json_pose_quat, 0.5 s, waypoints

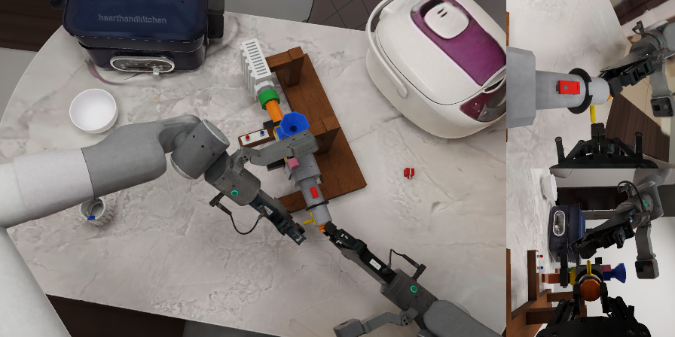R 324 -96 182, 52 85 3, -2 -2 100, 24. L 316 -34 181, -27 -73 -63, -65 -35 67, 0. Camera 178 29 949, 30 5 -95, 16 -99 0
{"right": {"position": [0.324, -0.096, 0.182], "rotation": [0.199, 0.185, 0.673, 0.688], "gripper": 0.024}, "left": {"position": [0.316, -0.034, 0.181], "rotation": [0.426, 0.821, -0.378, 0.033], "gripper": 0.000}}

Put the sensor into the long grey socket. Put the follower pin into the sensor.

{"right": {"position": [0.324, -0.095, 0.182], "rotation": [0.200, 0.185, 0.672, 0.689], "gripper": 0.000}, "left": {"position": [0.322, -0.045, 0.180], "rotation": [0.426, 0.822, -0.377, 0.033]}}
